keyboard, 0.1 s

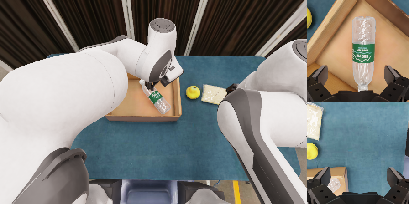R 256 536 163, 0 100 0, -4 0 -100, 85. L 39 675 353, 3 100 -3, -79 1 -61, 85. Camera 855, 1 93 36, 100 -1 0

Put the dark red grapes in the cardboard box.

L> x1
